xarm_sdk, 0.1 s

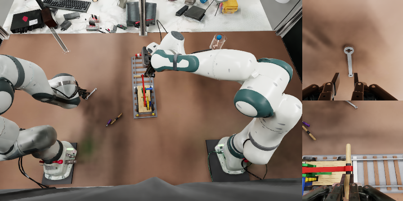R 435 -10 205, -2 42 -91, 100 5 0, 9. L 387 404 66, 38 -31 -87, 64 77 1, 30. Camera -154 -9 1117, 41 -2 -91, -3 -100 2
right.set_servo_cartesian([435.0, -9.9, 205.2, 179.9, -24.9, 93.1])
right.set_gripper_position(90)
left.set_servo_cartesian([387.3, 404.0, 66.0, 179.5, 29.2, 140.1])
left.set_gripper_position(293)

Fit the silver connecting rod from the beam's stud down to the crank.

right.set_servo_cartesian([434.9, -9.9, 205.2, 179.9, -25.0, 93.1])
right.set_gripper_position(0)
left.set_servo_cartesian([392.0, 405.2, 61.9, 179.8, 29.8, 140.8])
left.set_gripper_position(291)
